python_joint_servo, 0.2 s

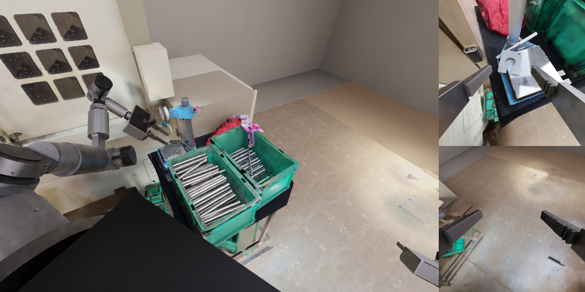R joints 114 -78 -85 -78 17 54 -8, 665 -388 -30, 76 2 -65, 0 -100 -4, 92. L joints -126 -62 52 -70 -44 114 74, 555 596 94, 43 -54 -72, -75 -66 5, 63. Torso joints 536. Base. Head 33 42. Camera 132 30 644, 62 40 -67, 54 -84 0
right.servo_j([1.984, -1.365, -1.483, -1.362, 0.304, 0.940, -0.141])
right.gripper.move(0.092)
left.servo_j([-2.201, -1.074, 0.907, -1.225, -0.772, 1.983, 1.296])
left.gripper.move(0.063)
torso.move(0.536)
base.move(0.000, 0.000, 0.000)
head.move(0.574, 0.732)

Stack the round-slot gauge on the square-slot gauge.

left.servo_j([-2.202, -1.076, 0.913, -1.221, -0.769, 1.972, 1.296])
left.gripper.move(0.062)
head.move(0.572, 0.732)
